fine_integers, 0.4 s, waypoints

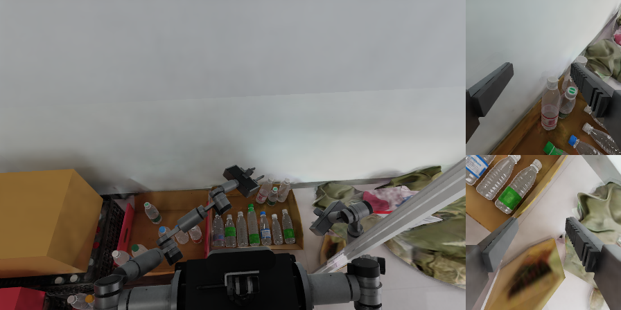R 322 -394 299, 32 1 -95, 63 -75 20, 45. L 559 -141 351, 54 -68 -49, -78 -63 0, 54. Camera -85 27 1486, 56 -4 -83, -7 -100 0
32215,-39388,29909,28117,10599,4642,4462,55901,-14078,35107,21592,-10337,12543,5436

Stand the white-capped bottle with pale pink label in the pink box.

44317,-34231,28987,28943,6125,9545,4398,55904,-14075,35108,21592,-10337,12544,5475
